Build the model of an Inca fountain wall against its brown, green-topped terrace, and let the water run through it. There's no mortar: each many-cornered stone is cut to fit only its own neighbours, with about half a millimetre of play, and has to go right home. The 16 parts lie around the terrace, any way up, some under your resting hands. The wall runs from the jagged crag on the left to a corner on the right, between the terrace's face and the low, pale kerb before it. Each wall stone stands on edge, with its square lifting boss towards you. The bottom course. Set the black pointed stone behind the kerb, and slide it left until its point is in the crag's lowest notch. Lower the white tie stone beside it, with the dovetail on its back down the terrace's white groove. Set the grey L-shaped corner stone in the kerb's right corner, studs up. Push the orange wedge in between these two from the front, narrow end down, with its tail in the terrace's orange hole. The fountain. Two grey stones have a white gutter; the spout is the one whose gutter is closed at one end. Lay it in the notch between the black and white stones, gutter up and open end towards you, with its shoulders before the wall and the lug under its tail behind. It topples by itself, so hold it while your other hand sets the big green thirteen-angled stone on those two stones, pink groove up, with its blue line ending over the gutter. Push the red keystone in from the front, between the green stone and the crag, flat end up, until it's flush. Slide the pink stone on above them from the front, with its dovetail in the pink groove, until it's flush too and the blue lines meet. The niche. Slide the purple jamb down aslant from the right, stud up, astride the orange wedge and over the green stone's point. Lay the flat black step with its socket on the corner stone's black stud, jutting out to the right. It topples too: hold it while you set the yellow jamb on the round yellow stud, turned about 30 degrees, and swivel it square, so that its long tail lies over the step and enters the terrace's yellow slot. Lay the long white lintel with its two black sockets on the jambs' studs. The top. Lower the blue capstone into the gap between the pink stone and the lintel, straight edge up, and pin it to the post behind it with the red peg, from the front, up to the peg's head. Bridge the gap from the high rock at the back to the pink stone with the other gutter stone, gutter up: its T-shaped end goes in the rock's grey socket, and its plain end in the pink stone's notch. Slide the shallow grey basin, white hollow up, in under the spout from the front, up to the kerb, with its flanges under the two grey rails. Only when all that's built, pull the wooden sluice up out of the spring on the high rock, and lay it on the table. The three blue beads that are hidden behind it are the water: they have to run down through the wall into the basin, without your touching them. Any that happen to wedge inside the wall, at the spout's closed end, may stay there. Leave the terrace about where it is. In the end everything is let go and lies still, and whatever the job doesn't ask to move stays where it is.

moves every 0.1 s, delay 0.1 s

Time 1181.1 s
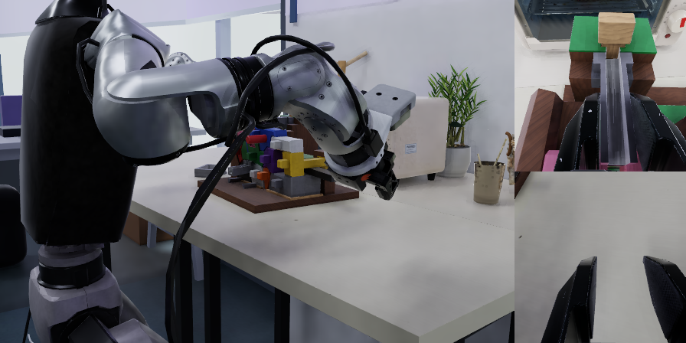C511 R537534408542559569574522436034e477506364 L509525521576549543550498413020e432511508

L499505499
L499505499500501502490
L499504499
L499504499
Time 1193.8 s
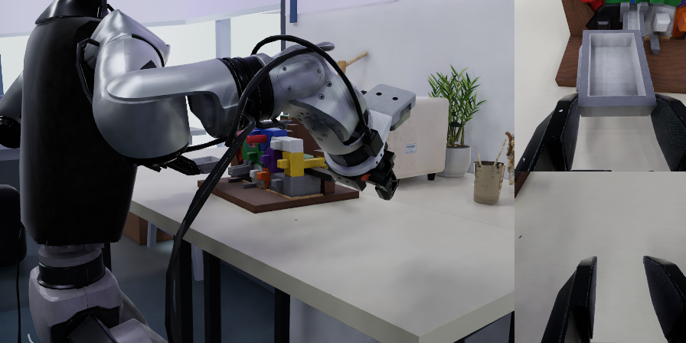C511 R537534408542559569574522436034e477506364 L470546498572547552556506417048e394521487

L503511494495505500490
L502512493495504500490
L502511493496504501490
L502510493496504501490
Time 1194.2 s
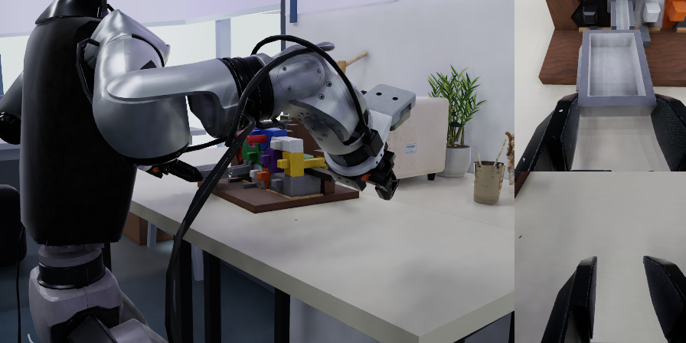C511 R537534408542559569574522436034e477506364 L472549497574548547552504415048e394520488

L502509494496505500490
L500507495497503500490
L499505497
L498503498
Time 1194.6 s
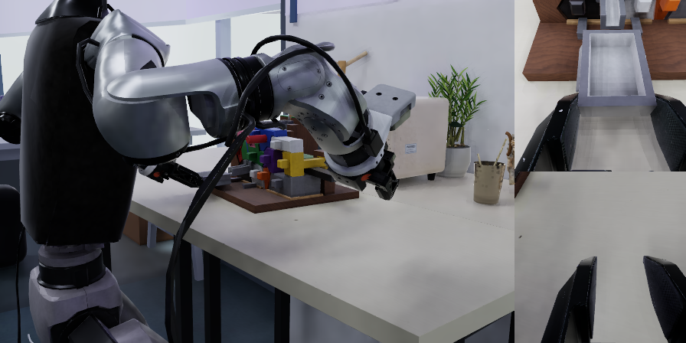C511 R537534408542559569574522436034e477506364 L473551496576549542548501412048e395520489

L498502498
L499501498
L498502498
L499501498
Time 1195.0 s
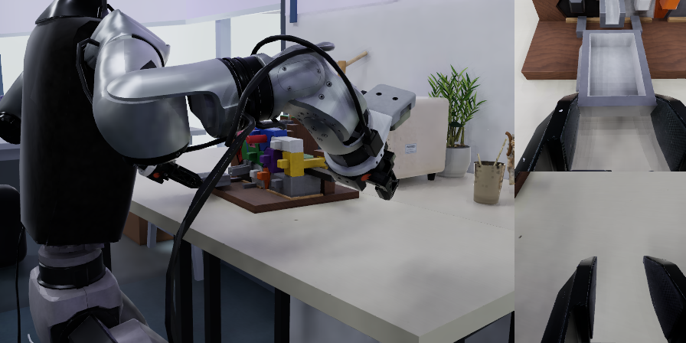C511 R537534408542559569574522436034e477506364 L473551496576549542548501412048e395520489

hold
hold
hold
L502502500
L503503500
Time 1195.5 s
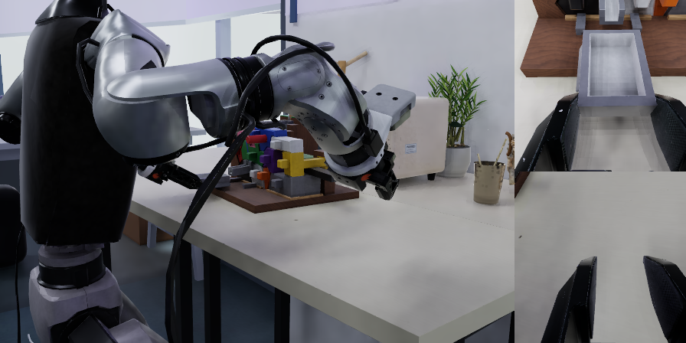C511 R537534408542559569574522436034e477506364 L472552495576550542548501412048e395520488

L504505502
L503506503500501501490
L503505503
L503503503
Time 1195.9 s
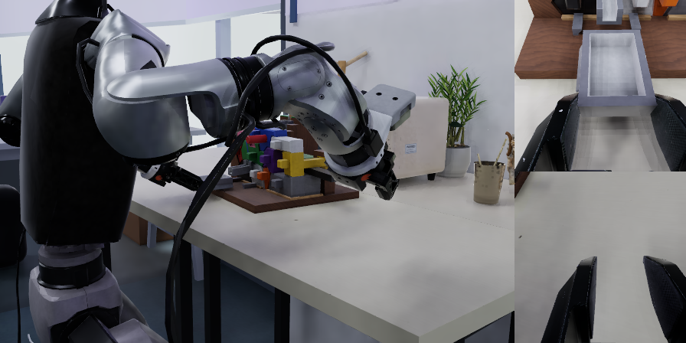C511 R537534408542559569574522436034e477506364 L474553496576549541547500412048e396521488

L503502503
L503503503
L504503505
L505502506499498501490
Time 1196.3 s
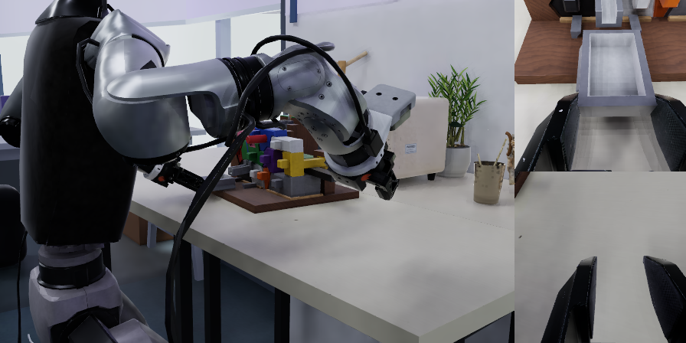C511 R537534408542559569574522436034e477506364 L475553496577549541547501412048e397522489

L505502506
L505502506
L505502506e506499507
L505501505
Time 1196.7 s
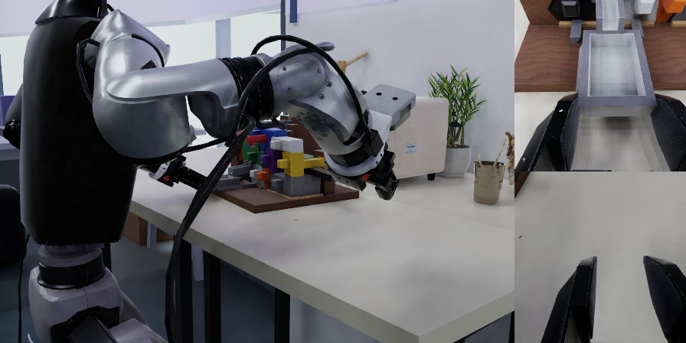C511 R537534408542559569574522436034e477506364 L477553498576549542547501412048e399523490

L504502503
L503502504
L505501505
L500500500
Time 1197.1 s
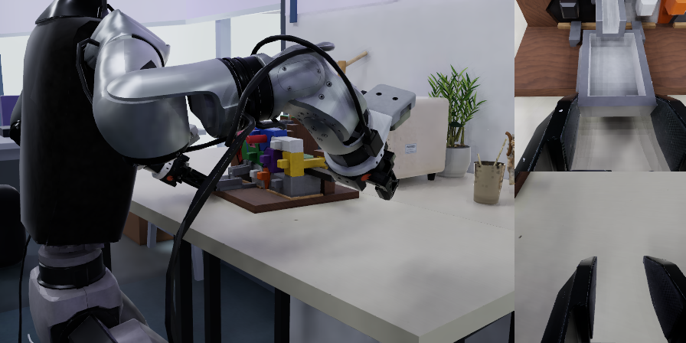C511 R537534408542559569574522436034e477506364 L478553498576550541548501412048e400523491

hold
L500499500
hold
hold
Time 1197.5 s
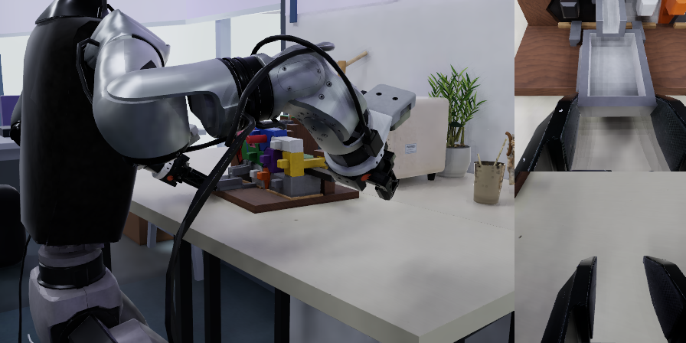C511 R537534408542559569574522436034e477506364 L478553498576550542548500412048e400523491

L500500500500501500490
hold
L499500501
L499500502
L499500503
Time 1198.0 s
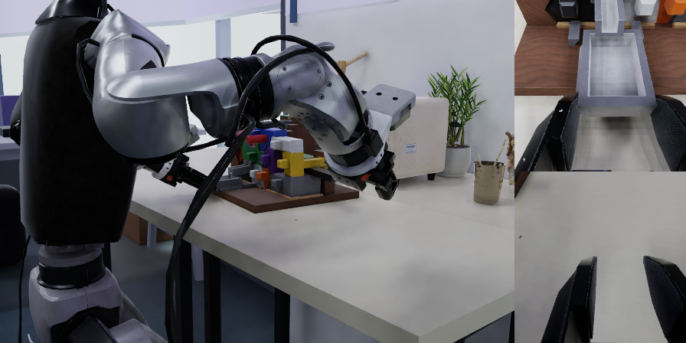C511 R537534408542559569574522436034e477506364 L478553498576550541548500412048e400523491

L499500503
L500500503
L502500503
L503500503
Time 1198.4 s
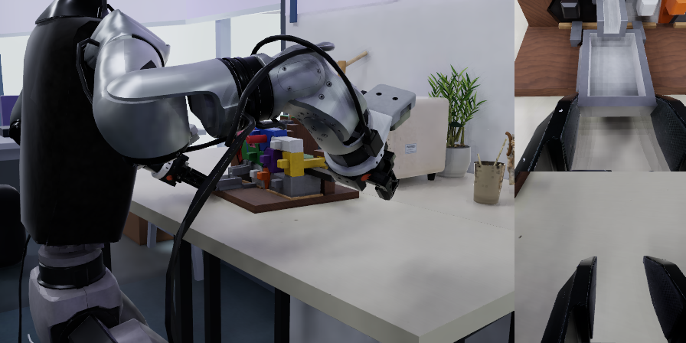C511 R537534408542559569574522436034e477506364 L478553498576550541547501412048e400522491

L504500503
L505500504
L500500500
hold
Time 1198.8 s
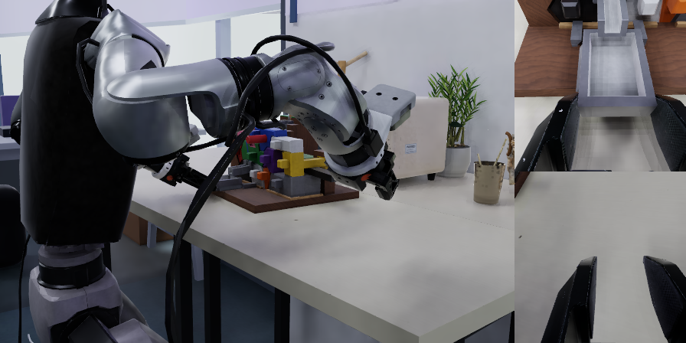C511 R537534408542559569574522436034e477506364 L478553498576551541547501412048e400522492

L500499500
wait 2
L499500501500500501490
L499500502
L499500502
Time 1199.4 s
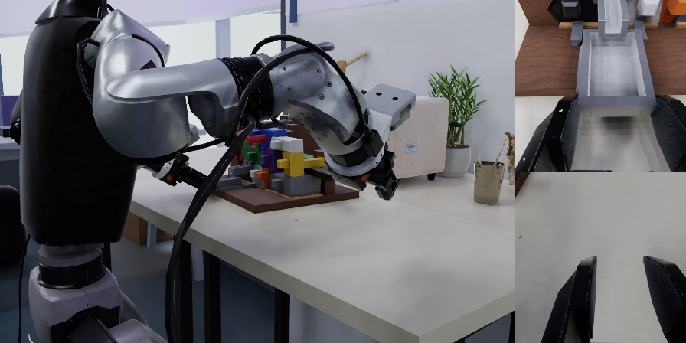C511 R537534408542559569574522436034e477506364 L478553499576550541547501412048e400522492

L499500501500499501490
L500500501
L502500501
L504500501
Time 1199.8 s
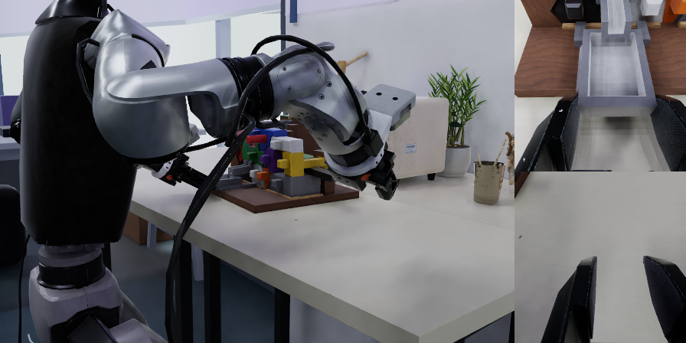C511 R537534408542559569574522436034e477506364 L478553499575551542548502412048e400522492

L504500502
L504501503
L504500503
L504500503
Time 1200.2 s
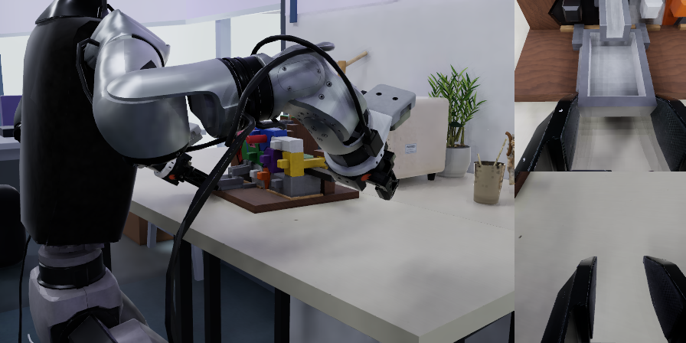C511 R537534408542559569574522436034e477506364 L479553499575551542548502412048e401523492

L505500504
L505500504
L506500504
L505500504
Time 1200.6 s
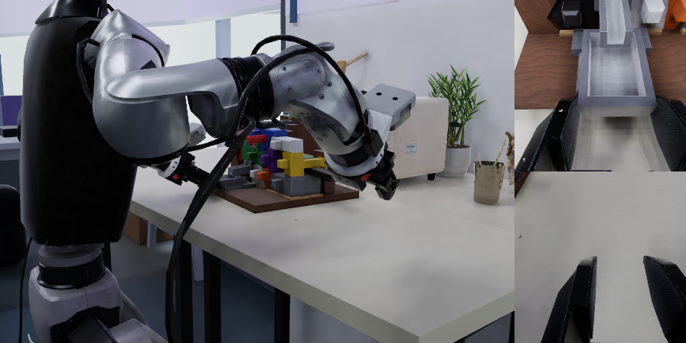C511 R537534408542559569574522436034e477506364 L481553500575551542548502412048e403523493

L505500504
L505499504
L506499504
L505499504499500499490
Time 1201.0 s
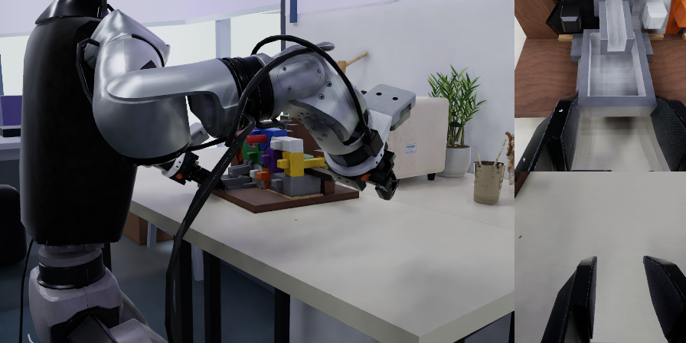C511 R537534408542559569574522436034e477506364 L482553501575551542548502412048e404524493

L505498504
L504498504
L504498504501499499490
L503498503
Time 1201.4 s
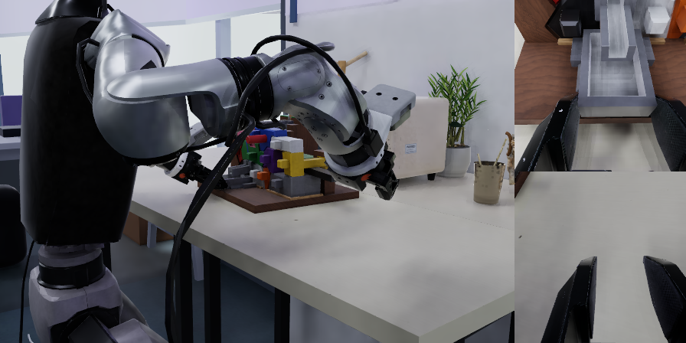C511 R537534408542559569574522436034e477506364 L483553502575551541548501412048e405524494

L503498503
L502498502
L502498502
L502498502
L502498502
L502498502
L502498502
L500500500500500500490
L499501499500501501490
L499501499500500501521
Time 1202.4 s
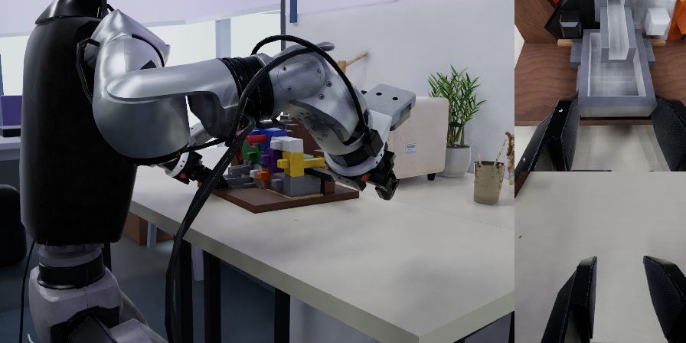C511 R537534408542559569574522436034e477506364 L484553502575551541548501412048e405524494

L499501499500500501521
L499501499500500501515
hold
hold
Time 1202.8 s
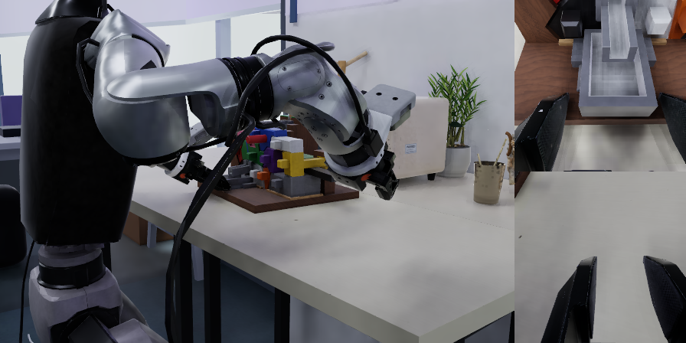C511 R537534408542559569574522436034e477506364 L483553502575552542548501412067e405524494

hold
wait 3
L497498498
L494496497
L483488491
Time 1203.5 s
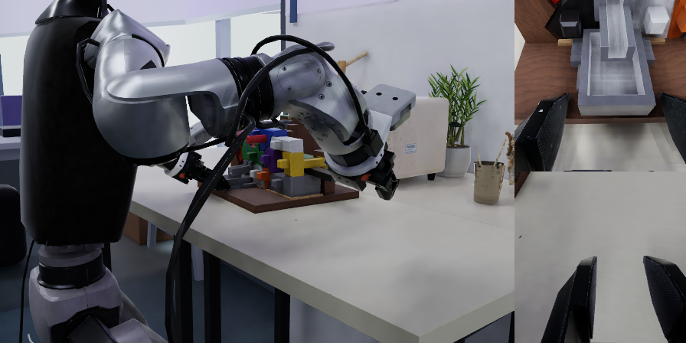C511 R537534408542559569574522436034e477506364 L483553501575552541547502412067e404523494

L474482486
L479466497500500501500
L491453510501500502500
L501453528500500504500
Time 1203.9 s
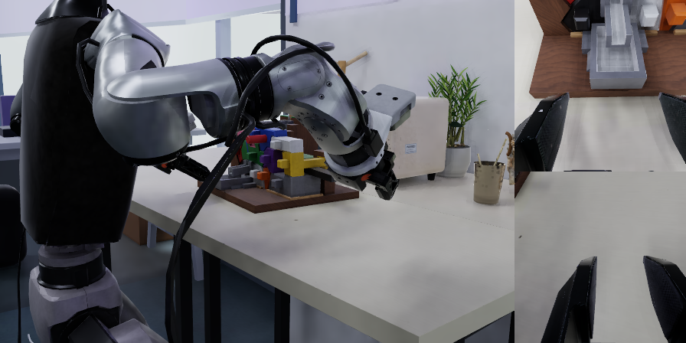C511 R537534408542559569574522436034e477506364 L475546500574553542547504412067e399517495

L505460536498500504500
L505467546497498503500
L505468551496497502500
L502471550496496500500
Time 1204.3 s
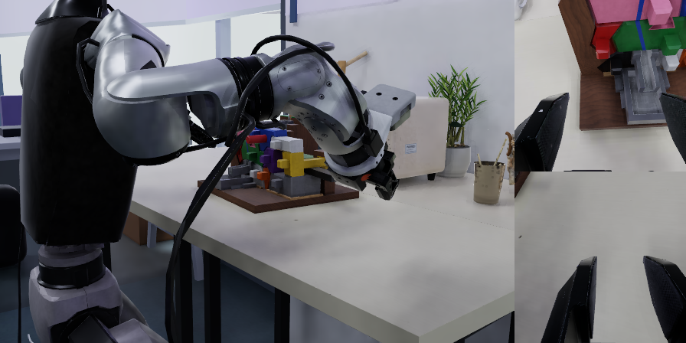C511 R537534408542559569574522436034e477506364 L476533512571558541545507411067e401501504

L500473547497496499500
L498476541498497498500
L492478541498497498500
L486480541497497497500
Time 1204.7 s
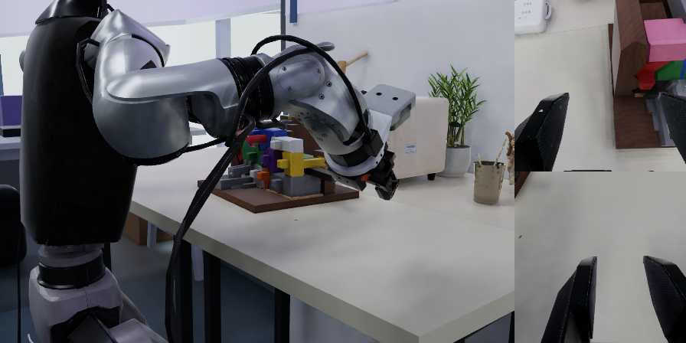C511 R537534408542559569574522436034e477506364 L476526526569561539546503411067e400493504

L484480540498496497500
L477483537499496495500
L472488531499497494500
L471491528499497493500
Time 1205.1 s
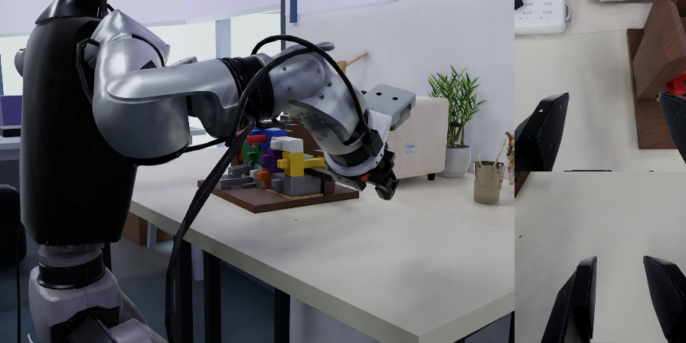C511 R537534408542559569574522436034e477506364 L470523535570561536548497412067e398494503

L479489522501498495500
L484494515501498494500
L486500509500498494500
L487503506500499493500
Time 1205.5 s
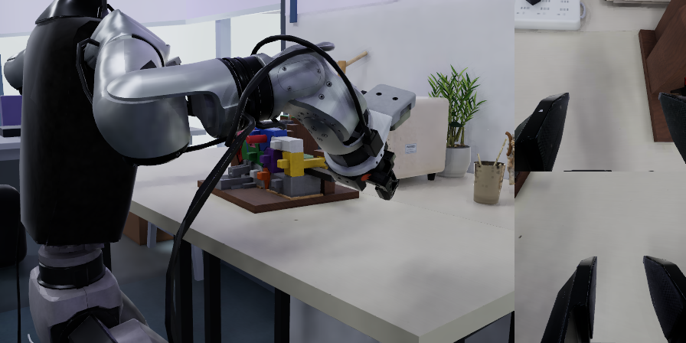C511 R537534408542559569574522436034e477506364 L463523540573558535549492413067e394498499

L490501505501499494500
L491500505501499495500
L492499505501499496500
L492499506501499496500
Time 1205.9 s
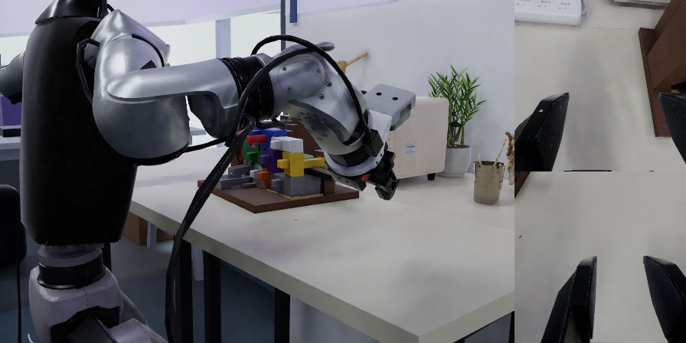C511 R537534408542559569574522436034e477506364 L460526540577555534548486413067e391502496

L492500506501499496500
L491500506501499496500
L493499506501498498500
L495498506
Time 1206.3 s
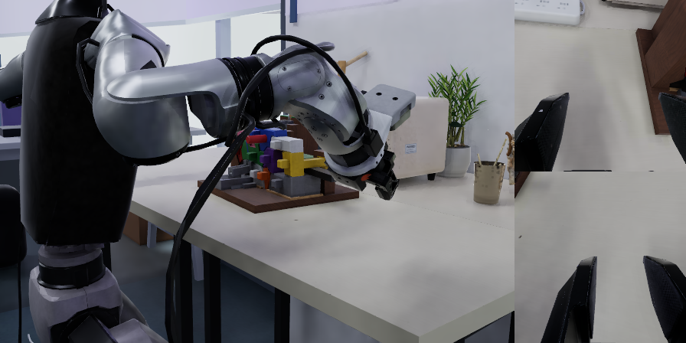C511 R537534408542559569574522436034e477506364 L458527540579552533547484413067e390503495

L497497506
L497497505
L497497505
L497497505
L497497505
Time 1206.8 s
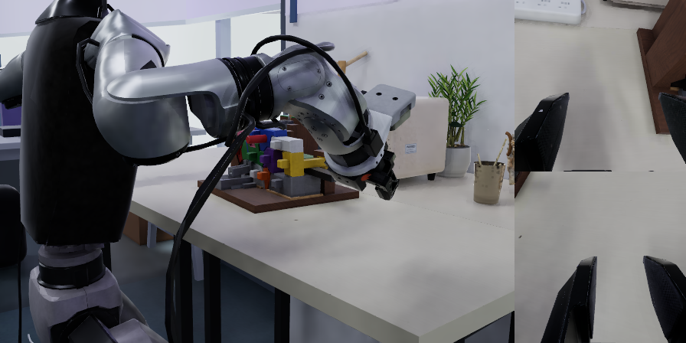C511 R537534408542559569574522436034e477506364 L458527540579552533547484413067e390503494

L498497504
L499498502
hold
hold
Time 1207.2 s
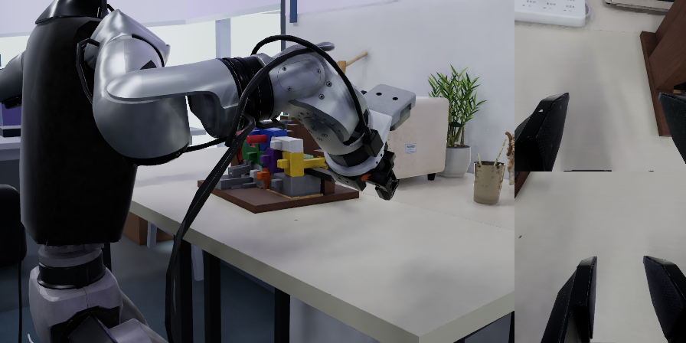C511 R537534408542559569574522436034e477506364 L457526541578551535548485414067e390503494

hold
L510494490503505498500
L521489480505510497500
L525487477506512496500
L526488475505512496475
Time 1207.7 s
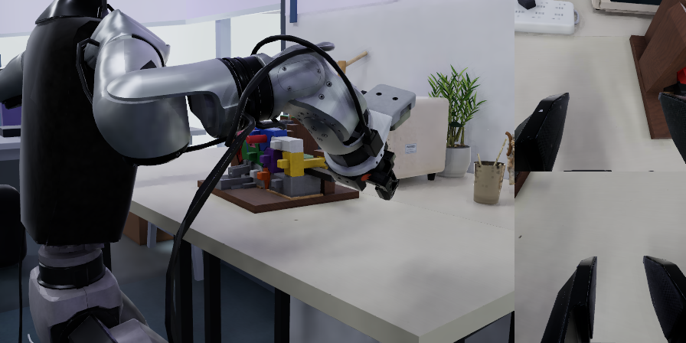C511 R537534408542559569574522436034e477506364 L462523536583547531541488409067e390504495

L528490472505512496475
L527491472505512497485
L527492472505512497500
L526493473504512497500
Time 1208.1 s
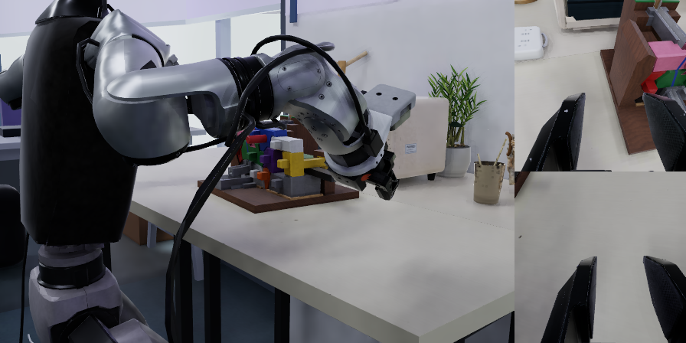C511 R537534408542559569574522436034e477506364 L471519528588542523528493404043e392504497

L524494475504511496500
L517497481502508498500
L513498485502507498500
L512498487502506499500
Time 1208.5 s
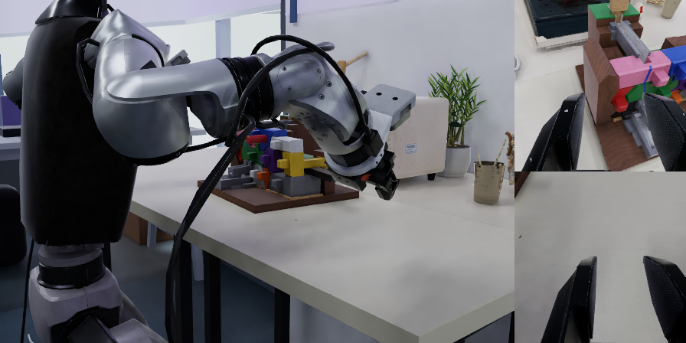C511 R537534408542559569574522436034e477506364 L477517522591538515518496402043e395504499

L512498488502506498500
L510499489502505499500
L508500492501504499500
L507499492501504499500
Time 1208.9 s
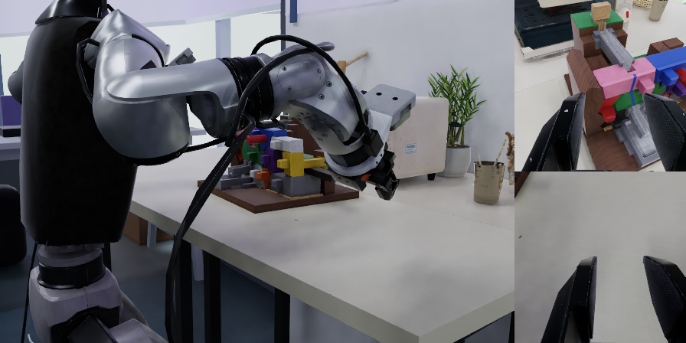C511 R537534408542559569574522436034e477506364 L481516518593536510511499401043e396504500

L507499493501504499500
L506499493502504499500
L506499493502503499500
L504500495
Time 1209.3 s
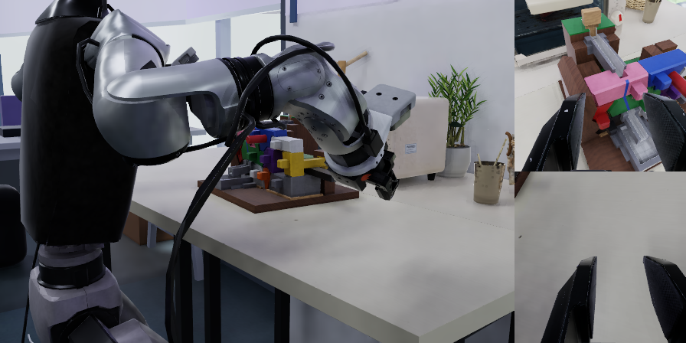C511 R537534408542559569574522436034e477506364 L483516517593535508508500400043e397504501

L502500497
hold
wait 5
L510495501500494499500
L519490502500488498500
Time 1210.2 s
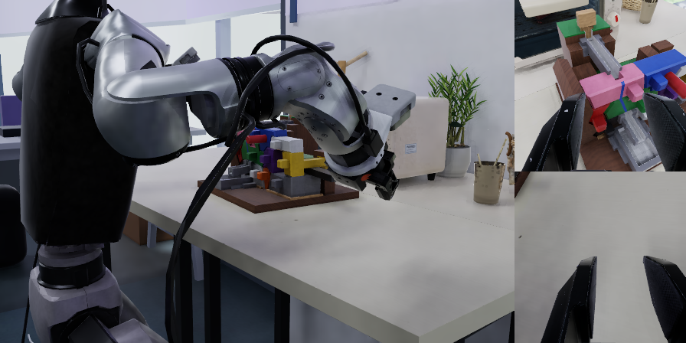C511 R537534408542559569574522436034e477506364 L484515516594534508508502400043e399504502

L528493502499483497500
L531502503497481498500
L532508504497481500500
L528513503496484501500
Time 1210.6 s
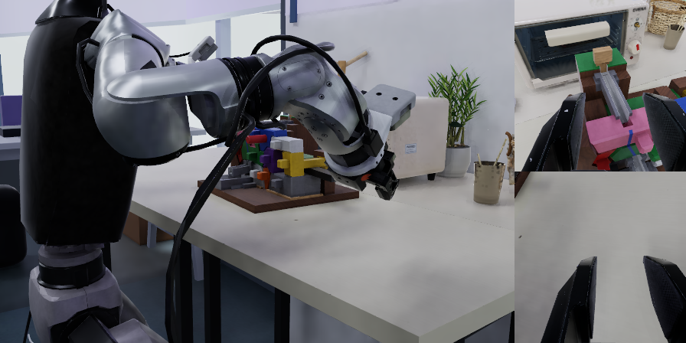C511 R537534408542559569574522436034e477506364 L496508517592525529529502404043e410506506

L522516504497486503500
L512514504498491503500
L510510504500494503500
L509507505500495501500
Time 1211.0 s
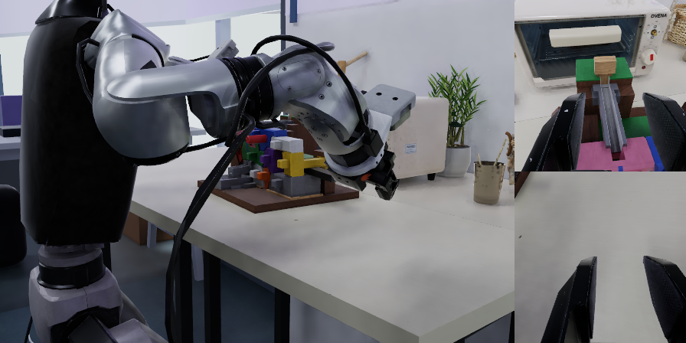C511 R537534408542559569574522436034e477506364 L502512518588527538540500408043e420510508

L512503504501495500500
L510503504501495500500
L509502503501496500500
L508502503501496500500
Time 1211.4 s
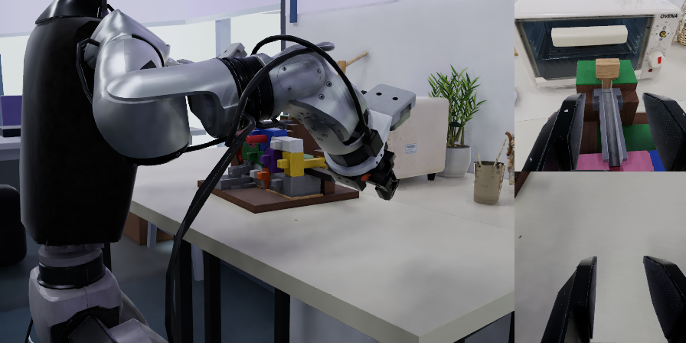C511 R537534408542559569574522436034e477506364 L506513519586527543545500411043e424512508

L508501503501497500500
L508500503501497500500
L506500502
L503500500
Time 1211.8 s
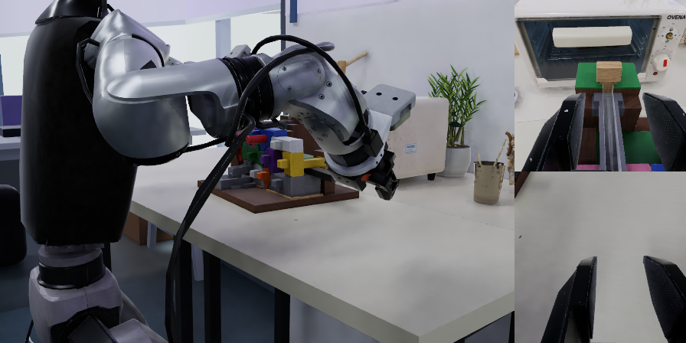C511 R537534408542559569574522436034e477506364 L508513520585526546548500412043e428513508

hold
hold
L501499499
L501499499
L501499499
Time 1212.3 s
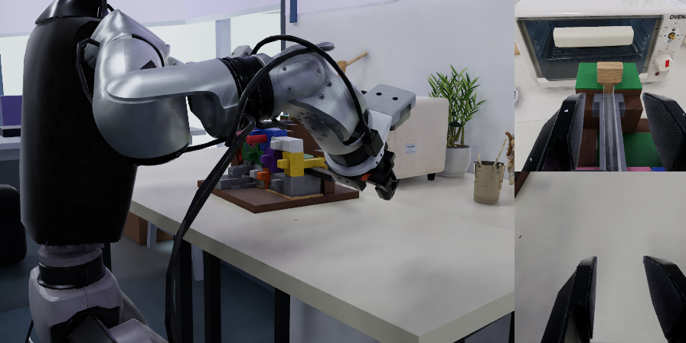C511 R537534408542559569574522436034e477506364 L509514520584527547549500413043e428513508

L501498499
L501498499
hold
hold
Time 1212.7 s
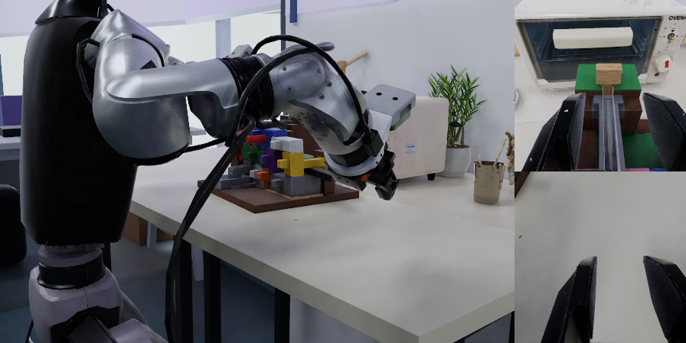C511 R537534408542559569574522436034e477506364 L509513520584526547549501413043e429513508

hold
L508502505
L515503509
L515504510
L512505510
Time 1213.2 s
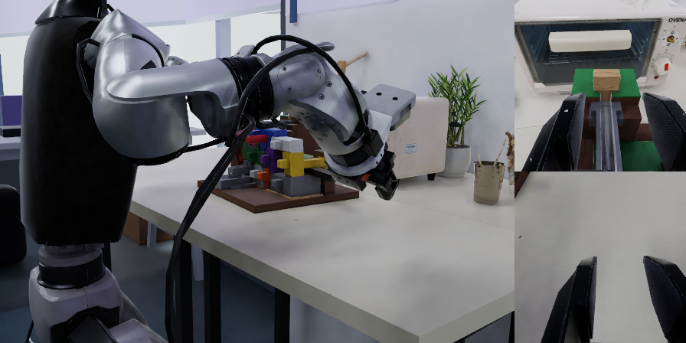C511 R537534408542559569574522436034e477506364 L512514521584526547548501412043e431513507

L510504509
L510503508
L508503507
L505502505
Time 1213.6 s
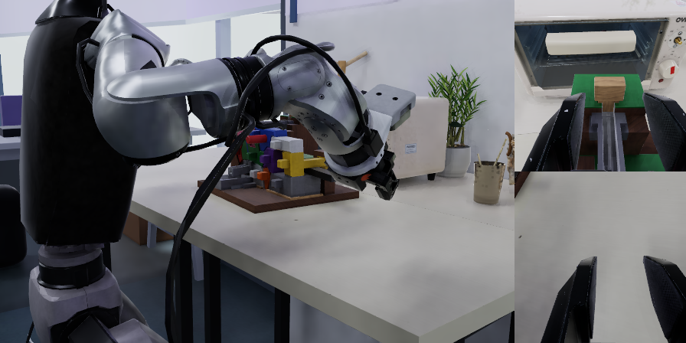C511 R537534408542559569574522436034e477506364 L516515524584527547549501413043e434513507

L505501505
L507500504
L508500505
L506500504
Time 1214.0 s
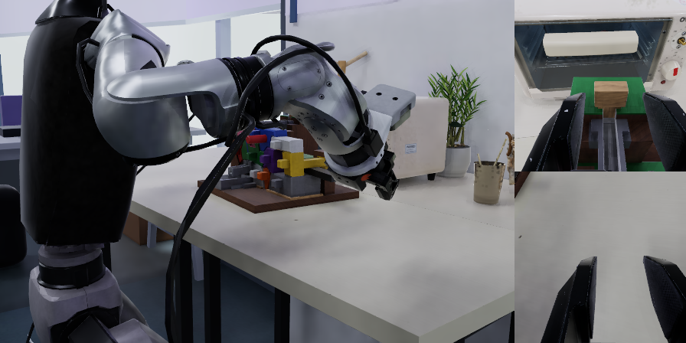C511 R537534408542559569574522436034e477506364 L518516525584527547549501413043e436513507

L504500504
L502499502
L501499501
L501498500
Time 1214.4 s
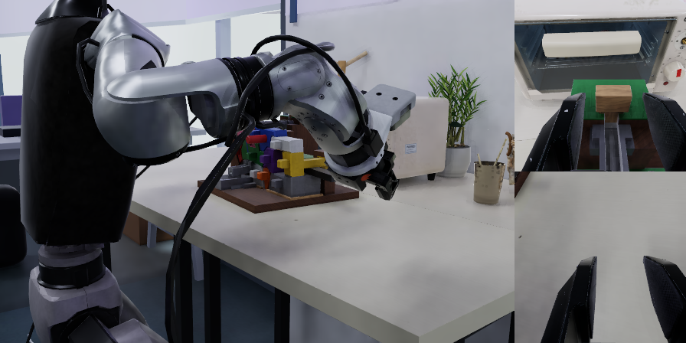C511 R537534408542559569574522436034e477506364 L519517526584527547549501413043e437513507

L501498500
L501498501
hold
L500499500500500499471
L500499500500500499471
L500499500500500499482
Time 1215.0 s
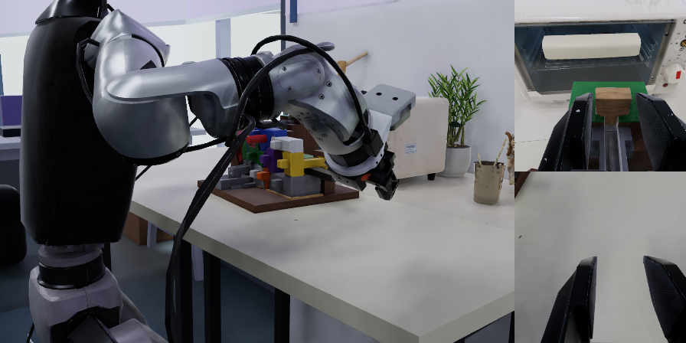C511 R537534408542559569574522436034e477506364 L519516526584526547549501413028e437513507

L500501500500500500489
L500501500500500500489
L499501500500500500489
hold
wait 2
